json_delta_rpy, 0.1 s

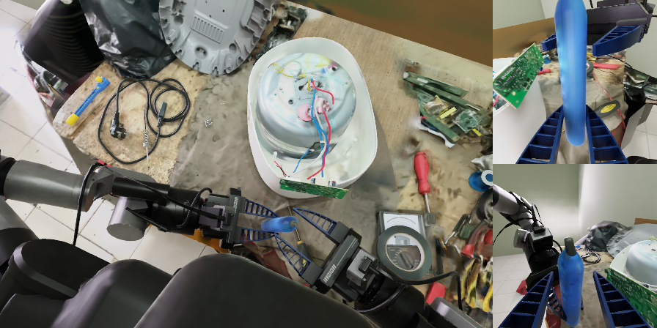R 231 -39 221, 26 97 0, 97 -26 0, 54. L 232 -13 142, 27 -95 -18, -96 -25 -10, 28. Camera 134 4 769, 30 13 -95, 39 -92 0

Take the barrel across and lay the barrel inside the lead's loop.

{"right": {"grip": 0.54}, "left": {"position": {"x": -0.5, "y": 0.2, "z": -0.1}, "grip": 0.00}}
